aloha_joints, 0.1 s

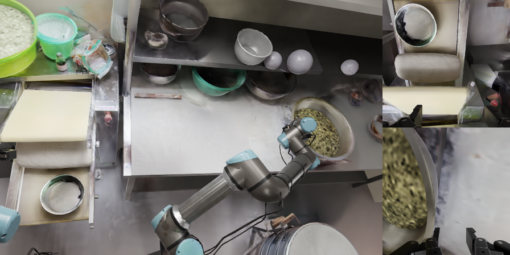R joints 29 -40 55 -137 -80 -71, 604 -1030 161, 40 -37 -84, -13 88 -45, 42. L joints 72 -125 112 -103 -82 -16, 380 357 413, 47 -1 -88, 1 100 0, 87. Camera -1 0 1341, 43 -29 -85, -13 -96 26
[1.253, -2.185, 1.950, -1.803, -1.431, -0.277, 1.00, 0.508, -0.697, 0.966, -2.396, -1.401, -1.242, 0.48]

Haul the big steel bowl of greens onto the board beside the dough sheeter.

[1.253, -2.185, 1.950, -1.803, -1.431, -0.277, 1.00, 0.444, -0.668, 0.906, -2.353, -1.443, -1.362, 0.47]
